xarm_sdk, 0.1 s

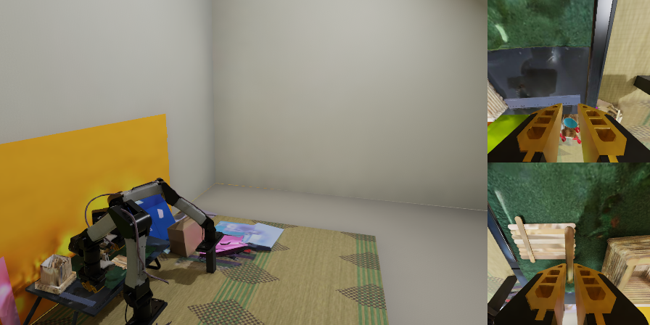R 343 13 75, 12 -6 -99, 99 -2 12, 8. L 254 269 43, 13 -4 -99, -99 1 -13, 20. Camera -665 1167 855, 30 -92 -25, -95 -31 0
right.set_servo_cartesian([342.6, 13.4, 74.6, 173.2, 3.1, 88.7])
right.set_gripper_position(76)
left.set_servo_cartesian([254.5, 269.4, 43.3, -172.7, -2.0, -90.9])
left.set_gripper_position(180)

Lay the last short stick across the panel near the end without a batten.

right.set_servo_cartesian([339.2, 19.8, 65.5, 173.5, 2.6, 90.2])
right.set_gripper_position(28)
left.set_servo_cartesian([254.5, 269.4, 43.3, -172.8, -1.9, -90.8])
left.set_gripper_position(178)
